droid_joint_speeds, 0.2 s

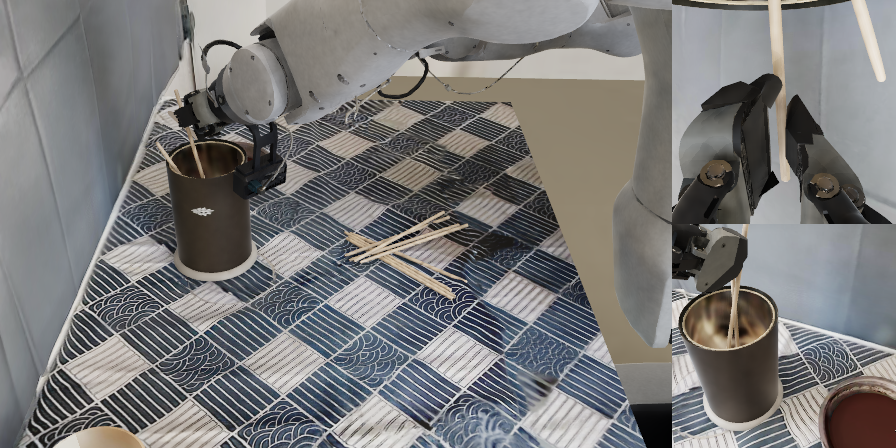R joints -93 -57 84 -114 -60 -6 8, 487 -205 263, 91 40 -5, 40 -92 0, 120. L joints -12 -88 42 -62 151 -3 -4, 614 -91 221, 58 -61 -54, 72 70 0, 2. Camera 408 778 668, 1 -82 -57, -100 -2 1

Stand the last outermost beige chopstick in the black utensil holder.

[0.00, 0.00, 0.00, 0.00, 0.00, 0.00, 0.00, 0.00, 0.13, -0.04, 0.04, 0.09, 0.03, 0.01, -0.07, 1.00]
